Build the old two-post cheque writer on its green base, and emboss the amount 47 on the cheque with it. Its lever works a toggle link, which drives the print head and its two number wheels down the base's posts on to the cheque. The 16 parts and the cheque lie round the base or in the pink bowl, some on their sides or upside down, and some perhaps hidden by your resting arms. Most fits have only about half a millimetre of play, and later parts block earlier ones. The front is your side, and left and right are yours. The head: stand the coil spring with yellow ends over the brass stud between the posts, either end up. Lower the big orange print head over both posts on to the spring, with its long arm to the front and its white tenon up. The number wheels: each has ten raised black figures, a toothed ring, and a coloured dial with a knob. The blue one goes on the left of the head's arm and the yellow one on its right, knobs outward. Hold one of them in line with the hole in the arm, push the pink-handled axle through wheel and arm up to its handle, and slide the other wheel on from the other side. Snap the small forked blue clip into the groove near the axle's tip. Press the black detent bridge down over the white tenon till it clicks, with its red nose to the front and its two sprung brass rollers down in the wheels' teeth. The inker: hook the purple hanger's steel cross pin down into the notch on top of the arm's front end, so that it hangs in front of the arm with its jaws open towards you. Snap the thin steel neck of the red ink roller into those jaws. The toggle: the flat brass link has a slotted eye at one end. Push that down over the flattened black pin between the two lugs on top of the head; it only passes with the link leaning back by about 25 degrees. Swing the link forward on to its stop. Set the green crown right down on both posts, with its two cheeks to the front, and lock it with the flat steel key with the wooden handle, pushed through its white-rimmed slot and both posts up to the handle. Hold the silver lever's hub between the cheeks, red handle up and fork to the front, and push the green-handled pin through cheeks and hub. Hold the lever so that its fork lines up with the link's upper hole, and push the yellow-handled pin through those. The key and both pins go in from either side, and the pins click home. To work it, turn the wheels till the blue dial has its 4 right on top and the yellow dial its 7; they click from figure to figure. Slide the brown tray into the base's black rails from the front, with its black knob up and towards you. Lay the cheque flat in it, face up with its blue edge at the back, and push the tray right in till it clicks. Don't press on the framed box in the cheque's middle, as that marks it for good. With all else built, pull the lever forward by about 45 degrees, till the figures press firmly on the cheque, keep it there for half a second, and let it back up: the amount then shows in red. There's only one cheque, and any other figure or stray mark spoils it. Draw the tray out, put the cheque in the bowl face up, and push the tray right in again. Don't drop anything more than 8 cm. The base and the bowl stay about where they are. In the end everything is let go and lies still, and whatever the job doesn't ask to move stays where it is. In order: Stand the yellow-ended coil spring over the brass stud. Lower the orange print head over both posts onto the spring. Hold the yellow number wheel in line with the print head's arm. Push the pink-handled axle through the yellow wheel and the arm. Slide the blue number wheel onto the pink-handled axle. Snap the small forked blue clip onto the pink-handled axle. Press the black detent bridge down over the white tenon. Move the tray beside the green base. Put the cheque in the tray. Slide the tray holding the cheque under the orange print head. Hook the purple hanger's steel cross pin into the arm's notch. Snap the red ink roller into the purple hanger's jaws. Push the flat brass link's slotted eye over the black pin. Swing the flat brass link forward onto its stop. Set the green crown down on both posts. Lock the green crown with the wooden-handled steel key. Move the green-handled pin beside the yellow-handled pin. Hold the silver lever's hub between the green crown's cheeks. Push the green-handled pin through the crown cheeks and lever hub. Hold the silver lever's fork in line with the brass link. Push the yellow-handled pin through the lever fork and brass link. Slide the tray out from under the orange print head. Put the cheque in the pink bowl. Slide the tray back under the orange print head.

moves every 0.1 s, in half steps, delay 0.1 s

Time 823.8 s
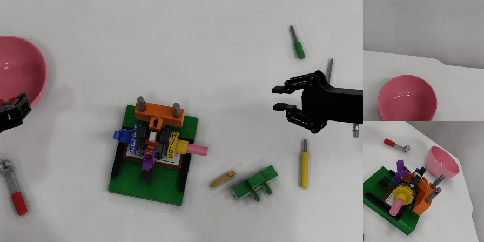C572 R541714333420553529488440579022e592623294 L446693323510576564597478510047e419579264

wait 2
L498500482496516504490
L493498465491530507490
L490500457487530509490
L500504456487530509490
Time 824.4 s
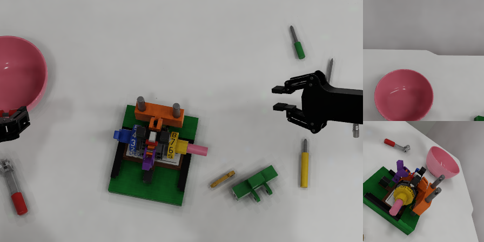C572 R541714333420553529488440579022e592623294 L446693318516580558598482497047e417577260

L524516458485522509490
L538528461485512509490
L548532460485510509490
L550534465485504509490
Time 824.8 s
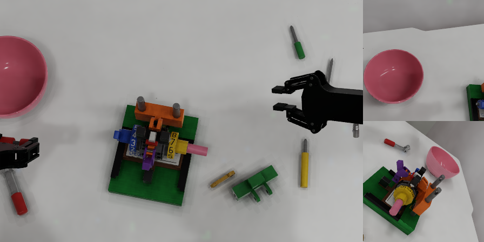C572 R541714333420553529488440579022e592623294 L451698309518587547598487486047e422575261

L553538467485500509490
L553540467487502509490
L552538465487502509490
L554538465485502509490
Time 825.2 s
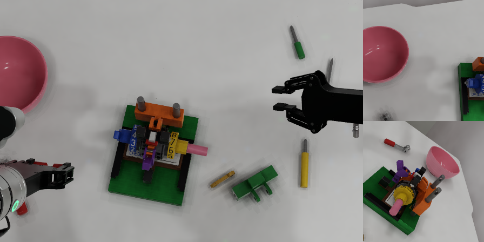C572 R541714333420553529488440579022e592623294 L461705302513592538599491487047e439576272

L553538467485502509490
L553540471485502509490
L553542471485502509490
L551542473485502509490
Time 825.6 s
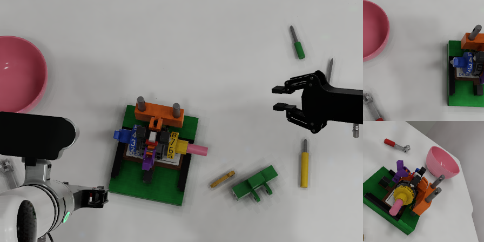C572 R541714333420553529488440579022e592623294 L472713296508596528599495488047e459580277

L547548490487504507490
L545554508487506505490
L543552514487504505490
L534550523489504505490
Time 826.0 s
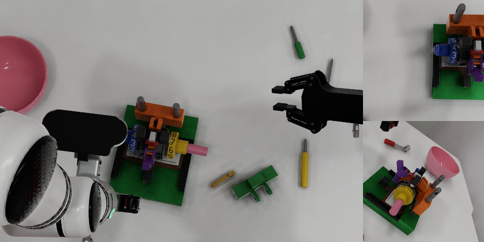C572 R541714333420553529488440579022e592623294 L481724295505598518599498486047e475588277

L531552535492506503490
L527550537492506503490
L514532517494504503490
L513526515
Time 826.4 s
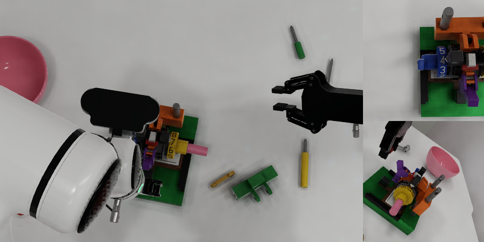C572 R541714333420553529488440579022e592623294 L488733302503599512598499483047e483598278

L512528519496502502490
L512528521
L508524517496502502490
L507518511
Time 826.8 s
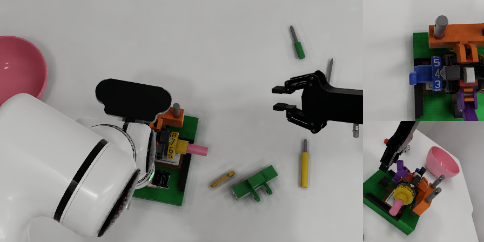C572 R541714333420553529488440579022e592623294 L491738306502599510598500481047e486605278

L503510506
L501506506
L501504512
L501504514
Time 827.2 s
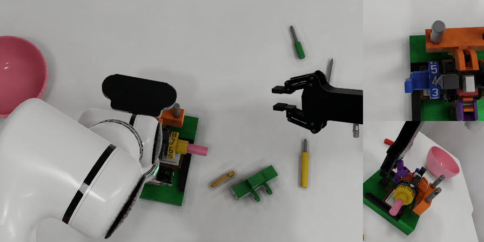C572 R541714333420553529488440579022e592623294 L492740308502600509598500481047e487608278

L501506512
L501506512
L499504508
L498502504
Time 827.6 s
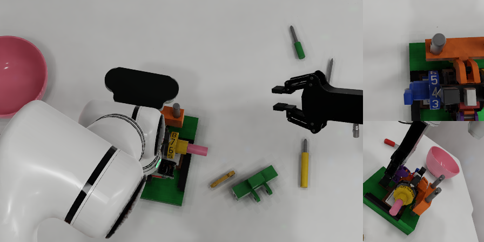C572 R541714333420553529488440579022e592623294 L492741311502600509598500481047e487610279

hold
hold
hold
R496514476494506501500
R491528449488514503500
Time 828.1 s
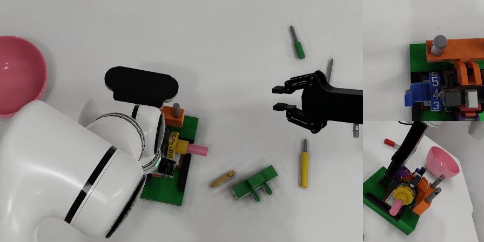C572 R541715332420553529489440579022e592623294 L492741311502600509598500481047e486610279

R490534441485516505500
R491532445483522506500
R491534443479526508500
R491530449477528510500
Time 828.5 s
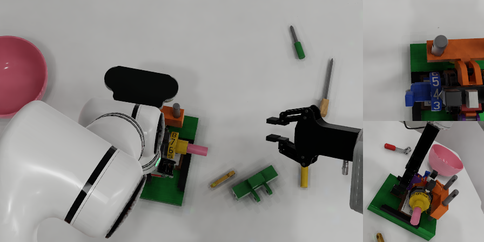C572 R539721320422553534502448586022e595625292 L492741311502600509598500481047e486610279

R492524461477528510500
R493520467477528510500
R495518469479526510500
R495518469479526512500
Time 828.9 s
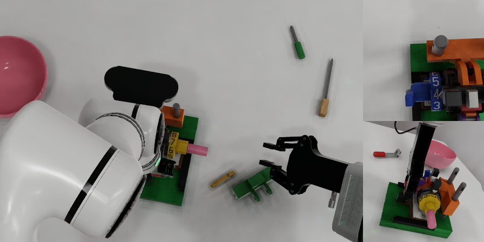C572 R537725313426554540523464590022e598629290 L492741311502600509598500481047e486610279

R493518469479528512500
R491518467479528514500
R493518465479526514500
R490526453479528514500
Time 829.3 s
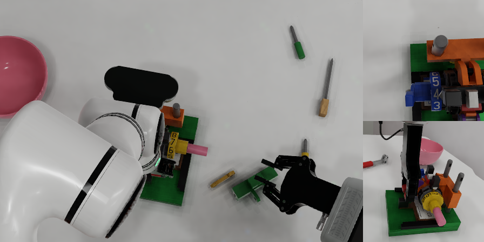C572 R536729307429554547543480588022e600636286 L492741311502600509598500481047e486610279

R487528447481526512500
R490522457487516509500
R493518469493510505500
R493516471493508505500
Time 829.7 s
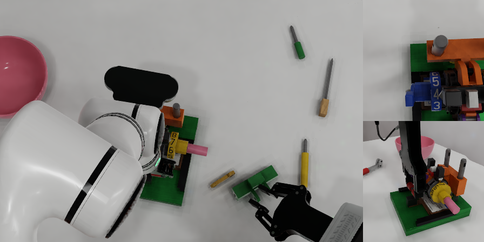C572 R535733298433554551556492582022e602644281 L492741311502600509598500481047e486610279

R491516469493508505500
R494512477496506504500
R494512481496506504500
R495508485
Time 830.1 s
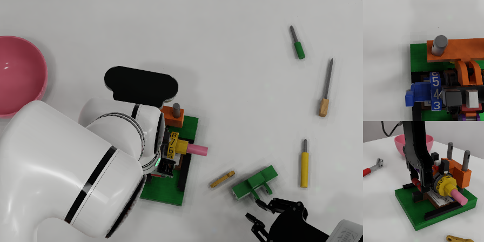C572 R534736293434554552560497580022e603649278 L492741311502600509598500481047e486610279

R495508485498504502500
R495508487
R495508485498504502500
R495506487
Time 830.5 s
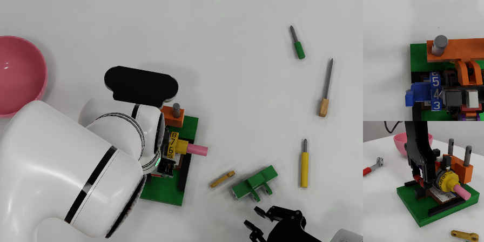C572 R533738290434554553562499578022e603652275 L492741311502600509598500481047e486610279

R497504494
hold
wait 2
L500500500512502497490
L500500500525502494490
